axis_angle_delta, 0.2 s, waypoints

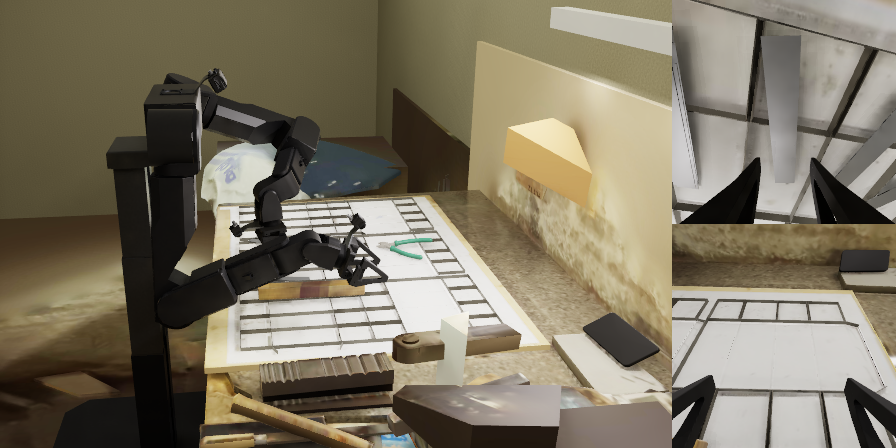R 442 -240 108, 93 -3 -37, -2 -100 2, 100. L 217 63 32, 7 2 -100, -20 98 0, 38. Camera 129 -1758 781, 13 93 -34, 99 -14 0

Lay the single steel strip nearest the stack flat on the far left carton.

right gripper: 9.9
left position: 0.1 -0.1 -1.4; rotation: 0.36 0.56 0.75 1.0; gripper: 3.8
